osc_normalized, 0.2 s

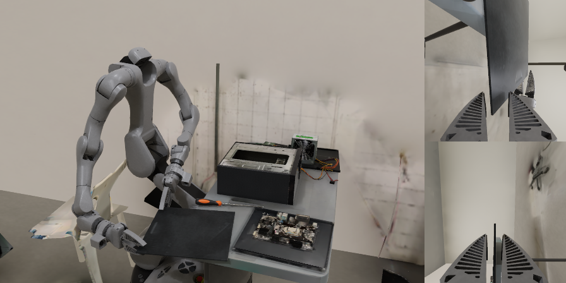R 289 -557 2, 96 -27 0, 0 0 -100, 31. L 232 -271 1, 11 -84 -53, 7 -52 85, 49. Camera 955 -1606 884, -32 88 -34, 94 34 0

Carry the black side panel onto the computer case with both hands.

[0.014, -0.007, 0.003, 0.000, 0.000, 0.000, 0.49, 0.000, -0.009, 0.000, 0.000, 0.000, 0.000, 0.15]
